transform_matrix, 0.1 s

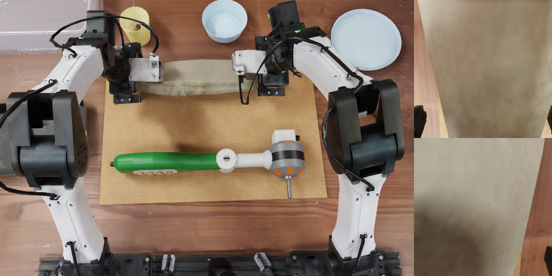R 468 -114 44, 25 25 -94, 96 3 26, 95. L 456 190 42, 22 -32 -92, -97 0 -23, 95. Camera 14 20 917, 31 0 -95, -2 -100 -1
right matrix: -0.092 0.965 0.247 0.468 0.967 0.027 0.254 -0.114 0.238 0.262 -0.935 0.044; gripper: 0.095
left matrix: -0.074 -0.973 0.220 0.456 -0.948 0.000 -0.318 0.190 0.309 -0.232 -0.922 0.042; gripper: 0.095

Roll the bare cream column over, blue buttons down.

right matrix: -0.033 0.996 0.088 0.475 0.962 0.008 0.272 -0.115 0.270 0.093 -0.958 0.036; gripper: 0.096
left matrix: -0.015 -0.998 0.069 0.463 -0.947 -0.008 -0.322 0.189 0.321 -0.070 -0.944 0.039; gripper: 0.096
